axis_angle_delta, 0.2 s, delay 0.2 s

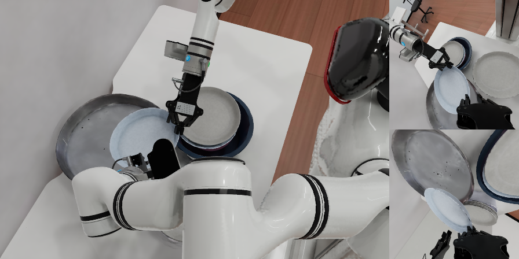R 378 40 231, -2 81 -59, -84 -34 -43, 3. L 405 169 248, 13 -54 -83, -55 66 -51, 25. Camera 183 471 1023, 17 -49 -86, -94 -34 0

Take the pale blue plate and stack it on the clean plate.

right position: 0.0 0.0 0.0; rotation: 0.30 0.50 -0.81 0.1; gripper: 0.0
left position: 0.7 -2.1 -3.0; rotation: 0.68 0.14 -0.72 0.5; gripper: 2.6
